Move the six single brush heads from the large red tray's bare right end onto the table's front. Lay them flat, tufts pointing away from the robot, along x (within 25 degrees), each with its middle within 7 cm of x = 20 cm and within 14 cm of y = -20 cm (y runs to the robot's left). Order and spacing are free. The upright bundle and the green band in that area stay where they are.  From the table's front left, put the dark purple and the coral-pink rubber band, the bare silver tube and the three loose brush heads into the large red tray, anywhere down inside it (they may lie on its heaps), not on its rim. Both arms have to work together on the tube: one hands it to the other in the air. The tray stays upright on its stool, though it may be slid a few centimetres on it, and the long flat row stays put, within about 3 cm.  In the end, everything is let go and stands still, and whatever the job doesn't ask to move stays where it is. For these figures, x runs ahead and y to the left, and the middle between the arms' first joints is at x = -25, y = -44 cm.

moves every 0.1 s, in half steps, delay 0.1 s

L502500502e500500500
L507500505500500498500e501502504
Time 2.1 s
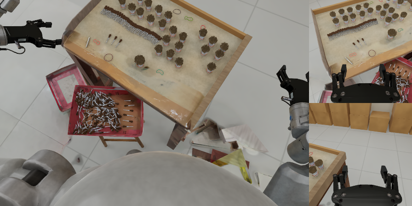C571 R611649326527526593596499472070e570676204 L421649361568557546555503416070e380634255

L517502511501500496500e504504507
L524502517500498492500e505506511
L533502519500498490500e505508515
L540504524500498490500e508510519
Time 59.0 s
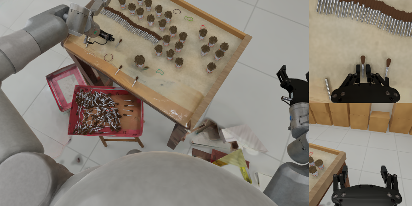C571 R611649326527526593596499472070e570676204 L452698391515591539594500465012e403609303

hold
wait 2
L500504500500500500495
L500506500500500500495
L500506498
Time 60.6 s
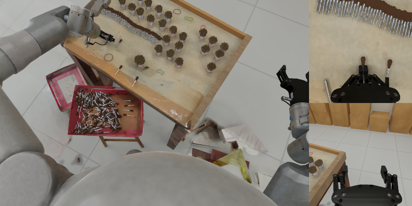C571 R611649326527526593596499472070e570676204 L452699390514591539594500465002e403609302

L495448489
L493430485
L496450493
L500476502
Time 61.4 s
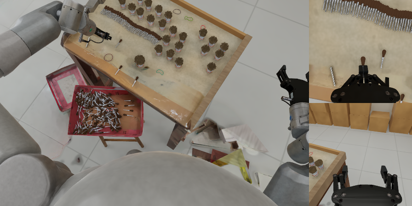C571 R611649326527526593596499472070e570676204 L451690387514591539594500465002e399607299

L501496504
hold
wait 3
L494498481500508500500
L487498460500516500500
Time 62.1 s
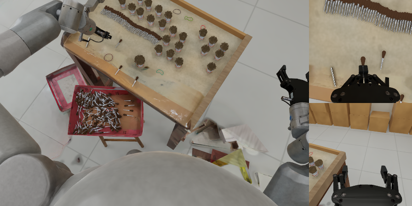C571 R611649326527526593596499472070e570676204 L451689386515591539593501463002e397607297

L478500439498522498500
L474500430498526498500
L476500438498522500500
L478502437498524500500
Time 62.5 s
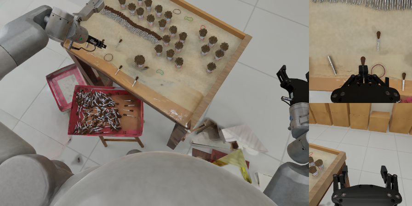C571 R611649326527526593596499472070e570676204 L447689376521591536586500449002e390608289

L481502431500528500500
L478504439500522498500
L480508439498522498500
L479510433498526500500
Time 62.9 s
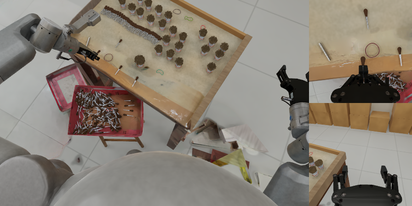C571 R611649326527526593596499472070e570676204 L443689364527591532575500434002e383609279

L483510442498522500500
L485514442498524498500
L485518434498530500500
L484518446498520500500
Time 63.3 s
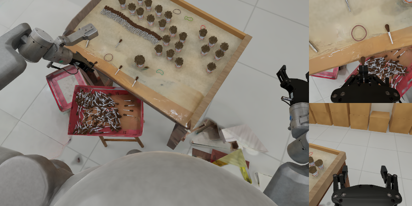C571 R611649326527526593596499472070e570676204 L440691352532591525561500421002e380611270

L489526451498522500500
L491536442498530500500
L492530453498520500500
L495540458496520501500
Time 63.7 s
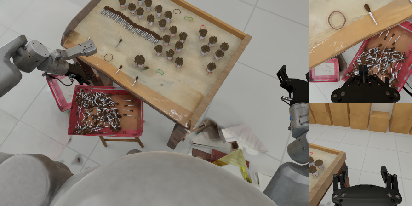C571 R611649326527526593596499472070e570676204 L438697341536591519546500411002e378611264

L498552455498530502500
L496546462497522503500
L499548466497520503500
L503560469498526502500
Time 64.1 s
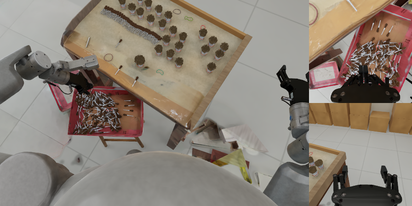C571 R611649326527526593596499472070e570676204 L438704335538592513531500405002e378610265

L501558469497524503500
L502560473497522503499
L504568472498524502500
L504572471499524504500
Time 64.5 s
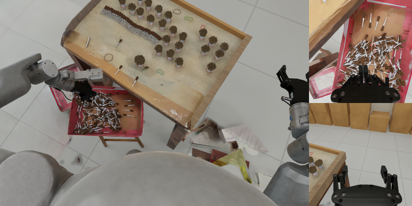C571 R611649326527526593596499472070e570676204 L439718330539592505512500401002e380610272

L501566475499518504499
L500558482497514503500
L499548484497510503500
L499538486498508502499
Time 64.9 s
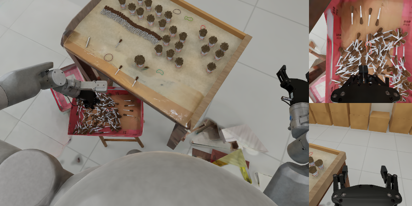C571 R611649326527526593596499472070e570676204 L440728327538592501502500400002e383611279

L499532488498506500500
L498526490498506500499
L498518492
L499516494
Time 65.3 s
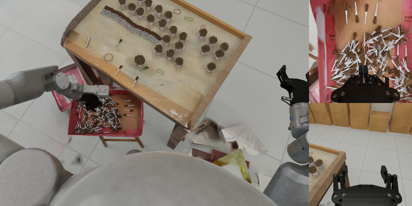C571 R611649326527526593596499472070e570676204 L440733325538592499498500400002e386612283

L499516496
L497514495
L497514495500502502500
L497514497
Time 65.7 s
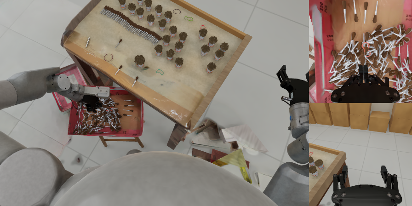C571 R611649326527526593596499472070e570676204 L440735325538593499497500400002e387612285

L499512496
L497508497
L497504497
L497502497
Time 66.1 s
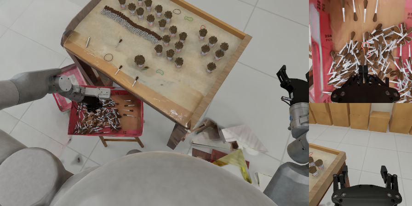C571 R611649326527526593596499472070e570676204 L440737325537593499497500400002e388613286

L499502496
L499502496
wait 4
L500500500500500500514
L500500500500500500512
L500500500500500500509
